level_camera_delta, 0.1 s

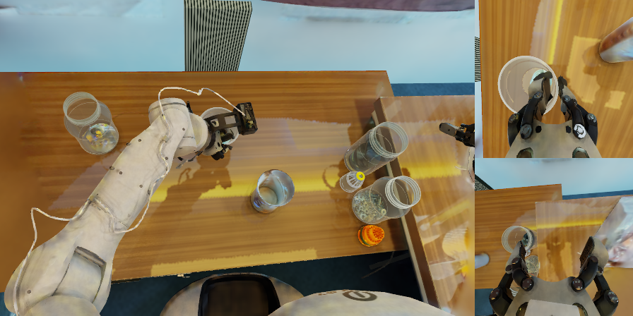R 618 613 343, -3 70 71, 100 0 5, 111. L 81 781 337, 51 82 26, 28 12 -95, 8. Camera 873, 13 93 36, 99 -14 0

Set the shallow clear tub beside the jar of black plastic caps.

R500500500500500500501 L570493510501508499492
